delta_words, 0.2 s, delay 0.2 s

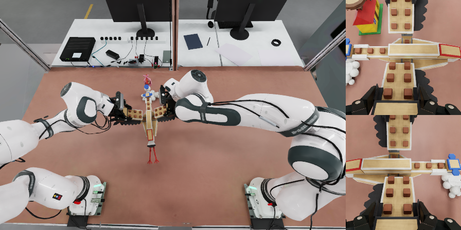R -54 780 423, -45 89 4, -11 -10 99, 71. L -262 786 403, 48 87 14, 11 9 -99, 71. Camera 1046, -1 90 44, 100 1 0

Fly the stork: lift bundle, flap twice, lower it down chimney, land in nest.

R left 27 up 11 away 4 tipaway 2 cw 1 tipright 17 close 40 L right 23 up 17 away 6 tipnear 1 ccw 2 tipleft 17 close 40
